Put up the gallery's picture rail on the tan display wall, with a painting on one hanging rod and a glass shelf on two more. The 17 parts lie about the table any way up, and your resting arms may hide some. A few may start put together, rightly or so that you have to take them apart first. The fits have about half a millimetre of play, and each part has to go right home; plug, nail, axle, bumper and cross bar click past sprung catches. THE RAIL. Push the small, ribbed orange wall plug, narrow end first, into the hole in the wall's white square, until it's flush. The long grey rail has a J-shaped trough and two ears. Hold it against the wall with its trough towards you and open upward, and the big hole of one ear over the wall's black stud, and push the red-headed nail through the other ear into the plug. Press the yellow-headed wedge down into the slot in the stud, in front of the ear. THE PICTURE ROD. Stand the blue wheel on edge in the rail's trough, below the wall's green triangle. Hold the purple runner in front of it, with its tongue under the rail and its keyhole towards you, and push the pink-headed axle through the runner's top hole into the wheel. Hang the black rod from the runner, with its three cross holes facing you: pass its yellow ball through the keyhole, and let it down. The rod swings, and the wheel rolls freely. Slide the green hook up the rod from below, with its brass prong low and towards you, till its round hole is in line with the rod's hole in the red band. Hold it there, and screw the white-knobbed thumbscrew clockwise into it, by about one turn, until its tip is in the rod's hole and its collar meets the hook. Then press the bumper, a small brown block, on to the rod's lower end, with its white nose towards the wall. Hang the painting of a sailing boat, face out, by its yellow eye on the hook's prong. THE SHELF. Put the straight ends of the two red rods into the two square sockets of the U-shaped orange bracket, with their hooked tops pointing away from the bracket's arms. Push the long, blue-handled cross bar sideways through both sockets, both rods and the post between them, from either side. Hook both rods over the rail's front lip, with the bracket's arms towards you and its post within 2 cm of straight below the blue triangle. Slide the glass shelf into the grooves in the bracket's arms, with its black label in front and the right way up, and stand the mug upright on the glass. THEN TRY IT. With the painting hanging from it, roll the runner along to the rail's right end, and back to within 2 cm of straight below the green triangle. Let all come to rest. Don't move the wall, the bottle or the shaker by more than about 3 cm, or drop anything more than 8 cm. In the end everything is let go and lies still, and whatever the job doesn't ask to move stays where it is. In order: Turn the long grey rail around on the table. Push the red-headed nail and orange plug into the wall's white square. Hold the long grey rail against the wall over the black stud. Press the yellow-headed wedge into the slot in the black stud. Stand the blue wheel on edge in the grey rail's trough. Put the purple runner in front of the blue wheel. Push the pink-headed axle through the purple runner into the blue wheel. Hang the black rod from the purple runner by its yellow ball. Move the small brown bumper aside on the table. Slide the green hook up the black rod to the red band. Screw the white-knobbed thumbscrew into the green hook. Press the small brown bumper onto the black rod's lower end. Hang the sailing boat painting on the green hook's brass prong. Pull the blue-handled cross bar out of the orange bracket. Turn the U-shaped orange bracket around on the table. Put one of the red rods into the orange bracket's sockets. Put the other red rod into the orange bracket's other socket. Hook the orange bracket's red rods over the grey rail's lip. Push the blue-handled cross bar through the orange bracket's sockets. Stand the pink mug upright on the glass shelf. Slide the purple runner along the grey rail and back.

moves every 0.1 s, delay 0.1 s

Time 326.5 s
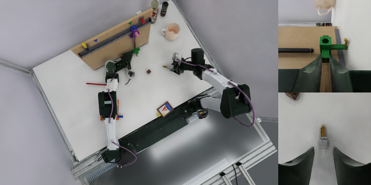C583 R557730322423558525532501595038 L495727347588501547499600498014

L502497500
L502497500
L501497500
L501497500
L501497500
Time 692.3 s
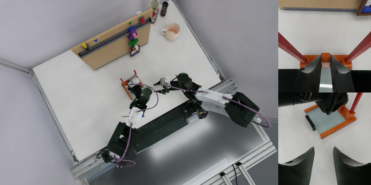C583 R527722284405530497497501600037 L486724301450526582585500552016

L501461498
L501462499
L503465502505500498490
L503470504507500497490
L503474504506500497490
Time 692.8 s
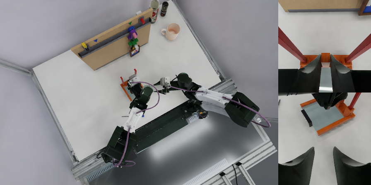C583 R527722284405530497497501600037 L485721300449529581585505552016

L504475504507500497490
L504474505507500497490
L504475506507500497490
L503480505506500497490
L502488504504500498490
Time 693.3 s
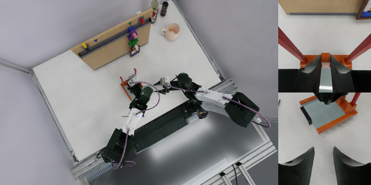C583 R527722284405530497497501600037 L486717300449528582585502552016

L501497501
hold
hold
L500502501
L500502501
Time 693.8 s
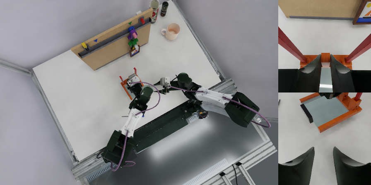C583 R527722284405530497497501600037 L486714301450526582585500552016

L500503500
L500503500
L500503499
L499503499
L499504499
R496501487 L493497499499505501490
R492502474 L488491498499511501490
